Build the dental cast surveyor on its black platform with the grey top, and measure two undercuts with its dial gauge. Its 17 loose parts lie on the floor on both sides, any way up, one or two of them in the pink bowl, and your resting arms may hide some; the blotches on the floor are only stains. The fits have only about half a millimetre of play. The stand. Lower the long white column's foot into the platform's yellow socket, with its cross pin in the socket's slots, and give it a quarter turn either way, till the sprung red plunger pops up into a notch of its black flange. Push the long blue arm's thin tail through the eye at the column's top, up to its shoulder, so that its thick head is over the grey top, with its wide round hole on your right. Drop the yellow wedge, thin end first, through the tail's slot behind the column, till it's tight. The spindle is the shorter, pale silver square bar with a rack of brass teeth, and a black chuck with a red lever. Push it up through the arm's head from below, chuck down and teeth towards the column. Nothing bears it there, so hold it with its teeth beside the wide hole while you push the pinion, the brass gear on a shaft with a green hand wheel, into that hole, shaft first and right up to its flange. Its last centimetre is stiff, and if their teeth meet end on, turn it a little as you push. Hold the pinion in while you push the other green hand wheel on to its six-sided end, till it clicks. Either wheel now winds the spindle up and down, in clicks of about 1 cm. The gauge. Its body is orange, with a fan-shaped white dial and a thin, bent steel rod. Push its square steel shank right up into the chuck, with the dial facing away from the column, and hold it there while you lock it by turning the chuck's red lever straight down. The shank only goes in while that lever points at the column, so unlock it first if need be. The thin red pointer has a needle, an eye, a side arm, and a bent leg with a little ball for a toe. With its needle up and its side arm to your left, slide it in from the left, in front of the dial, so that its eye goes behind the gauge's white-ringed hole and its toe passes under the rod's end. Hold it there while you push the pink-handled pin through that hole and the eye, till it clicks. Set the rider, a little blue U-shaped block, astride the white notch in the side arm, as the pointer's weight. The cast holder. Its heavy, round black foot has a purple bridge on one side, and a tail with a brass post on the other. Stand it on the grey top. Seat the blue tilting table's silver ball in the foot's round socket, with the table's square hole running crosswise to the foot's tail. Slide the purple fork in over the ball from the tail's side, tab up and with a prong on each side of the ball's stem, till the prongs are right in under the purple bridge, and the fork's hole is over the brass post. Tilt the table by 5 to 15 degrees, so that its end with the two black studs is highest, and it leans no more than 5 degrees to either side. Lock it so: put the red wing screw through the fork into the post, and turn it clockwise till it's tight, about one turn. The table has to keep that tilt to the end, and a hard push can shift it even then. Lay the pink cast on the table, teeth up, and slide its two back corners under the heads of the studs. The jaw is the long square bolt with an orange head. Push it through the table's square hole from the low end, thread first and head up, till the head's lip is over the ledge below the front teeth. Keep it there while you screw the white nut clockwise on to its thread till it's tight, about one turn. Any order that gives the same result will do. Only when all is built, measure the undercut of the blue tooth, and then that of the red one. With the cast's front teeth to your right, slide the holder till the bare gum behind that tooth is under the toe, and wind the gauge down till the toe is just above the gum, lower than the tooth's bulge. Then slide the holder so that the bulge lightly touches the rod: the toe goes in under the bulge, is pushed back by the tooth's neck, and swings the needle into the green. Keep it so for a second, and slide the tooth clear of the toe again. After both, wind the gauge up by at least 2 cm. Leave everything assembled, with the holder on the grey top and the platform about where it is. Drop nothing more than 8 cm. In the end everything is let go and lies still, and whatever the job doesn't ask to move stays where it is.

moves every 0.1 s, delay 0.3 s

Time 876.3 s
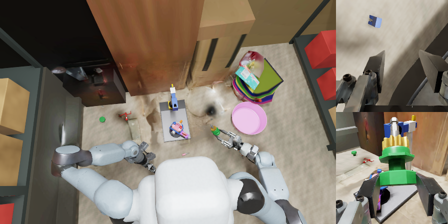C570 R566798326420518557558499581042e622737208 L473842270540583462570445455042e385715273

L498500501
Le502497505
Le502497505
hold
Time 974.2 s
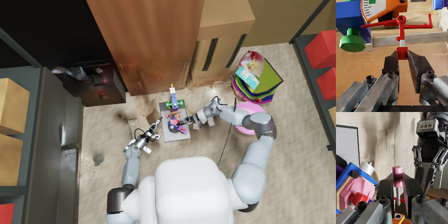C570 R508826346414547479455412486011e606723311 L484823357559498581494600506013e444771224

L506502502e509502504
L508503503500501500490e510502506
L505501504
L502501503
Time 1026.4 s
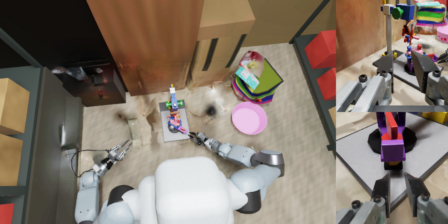C570 R530859338426547549555499584019e619746273 L438797311566512574575500434022e409740186

R496499501
R496499500
R495498500
R495498501
R496498501
R496499501
R496499501
R489502505500500501525
R482505508500500501525
R481504508500499501518
R486503509501500501505
R491504509
R490503507
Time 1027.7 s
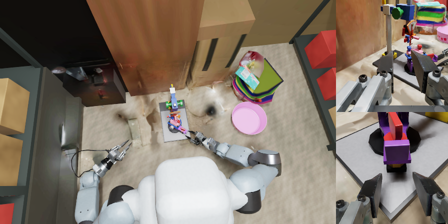C570 R526861339426547548554500584041e617748274 L438797311566512574575500434022e409740186

R492501506e494507495
R492500506e495506495
R493501505
R491502503
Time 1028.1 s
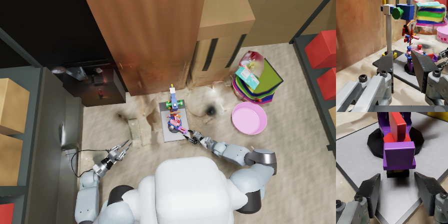C570 R523863341426547548555499584044e613750274 L438797311566512574575500434022e409740186

R491502504
R493501504
R495499504
R497498503
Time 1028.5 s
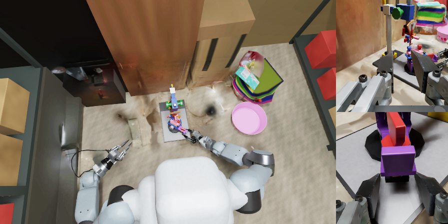C570 R521864343426547549555500584044e611752274 L438797311566512574575500434022e409740186

R496497502
R496497502
R496498502
R497498502
R497498503
R496498502
R496498502
R496497502
R496497502
R496498502
R496498502
R497498502
R496498502
R496498502
R496498502500499500472
R496497502500499501472
R496497503500500501480
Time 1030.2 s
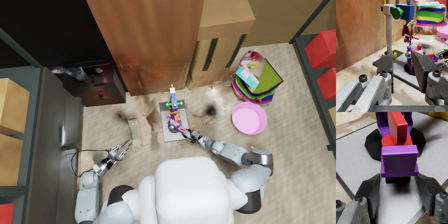C570 R521864343426547549555500584044e610753274 L438797311566512574575500434022e409740186

R496497502501500501487
R496497502501500501487
R496497502501500501487
R496497502
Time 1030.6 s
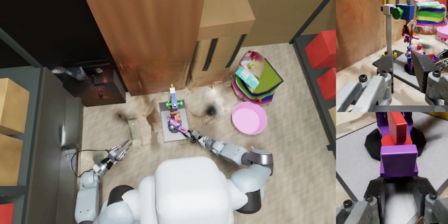C570 R521865343426547548554500584030e610753274 L438797311566512574575500434022e409740186

R496497502
R496497503
R496497503
R496497502
R496497502
R496497502
R496497502
R496497502
R496497502
R497498502
R497498502
R498498501
R498498501
R498498501
R498498501
R498498501
R498498501
R499498501
R499498501
R499498501
R499498501
R499498501
R502498495
R506498489
R510501486499505500490
R513503485499510499490
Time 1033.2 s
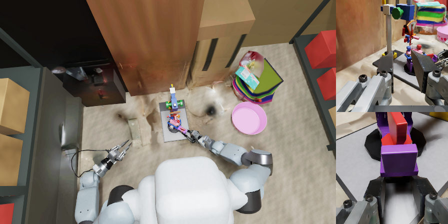C570 R520864343426546548554500584030e610753274 L438797311566512574575500434022e409740186

R512504488499515499490
R512504492499517499490
R508503495499518499490
R504503495499519499490e493512474
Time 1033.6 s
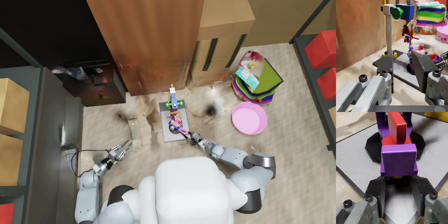C570 R522863340431545556562499578030e612753270 L438797311566512574575500434022e409740186

R496503495499517500490e488514476
R491503495499515500490
R490503497499514500490
R490503497499513500490
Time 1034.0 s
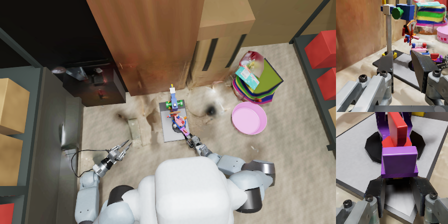C570 R523863339447546572580499559030e611756262 L438797311566512574575500434022e409740186

R494503497499507499490
R495503497499506499490
R495504497500508499490
R493504496500508499490
